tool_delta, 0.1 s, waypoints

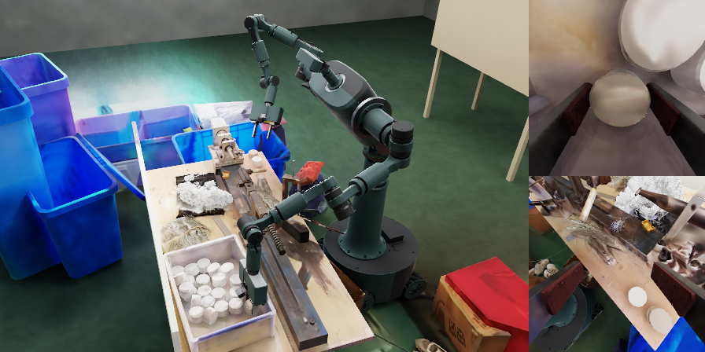R -15 1085 1923, -23 71 -66, -89 12 44, 67. L -43 1240 1042, -5 99 -12, -38 9 92, 50. Camera 1268, 0 56 83, 100 0 0

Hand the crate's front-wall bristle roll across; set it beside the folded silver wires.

R503498500500500501498 L500500500500502500493
